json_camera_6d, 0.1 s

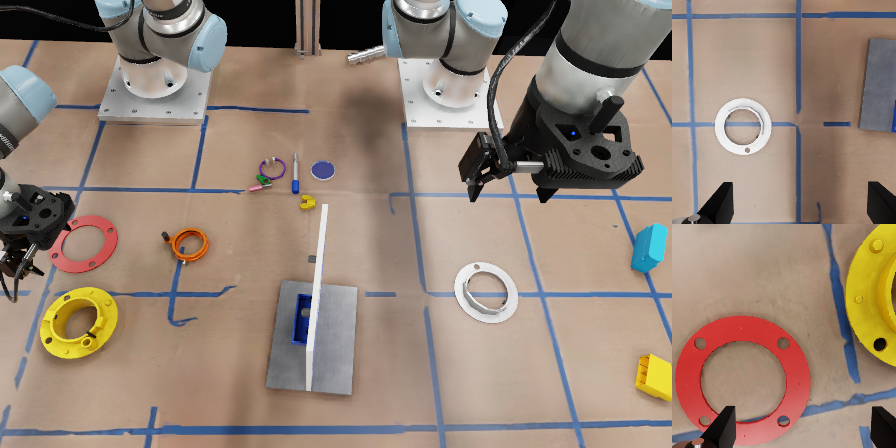R -519 51 794, -7 49 87, -21 84 -49, 88. L 220 -34 563, -6 55 83, -100 -1 -6, 88. Camera 814, 6 -49 -87
{"right": {"position": [-0.519, 0.051, 0.794], "rotation": [0.975, 0.218, -0.049, -0.213, 0.844, -0.492], "gripper": 0.088}, "left": {"position": [0.220, -0.034, 0.563], "rotation": [0.024, 0.836, -0.548, -0.998, -0.011, -0.060], "gripper": 0.088}}

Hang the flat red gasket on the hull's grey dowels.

{"right": {"position": [-0.520, 0.060, 0.807], "rotation": [0.974, 0.223, -0.051, -0.219, 0.846, -0.485], "gripper": 0.054}, "left": {"position": [0.220, -0.034, 0.563], "rotation": [0.024, 0.836, -0.548, -0.998, -0.011, -0.060], "gripper": 0.088}}
